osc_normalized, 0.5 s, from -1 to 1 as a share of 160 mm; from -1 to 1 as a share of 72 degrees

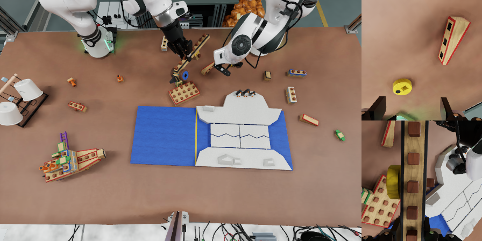R 291 43 276, 27 41 -87, 47 73 49, 32. L 188 276 126, -49 10 -87, -54 -81 21, 74. Camera 826 30 936, -33 -2 -94, 0 100 -2

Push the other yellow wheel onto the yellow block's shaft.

[0.025, -0.204, -0.040, 0.055, -0.096, -0.257, 1.00, -0.145, 0.250, -0.181, 0.121, -0.016, 0.064, -0.67]
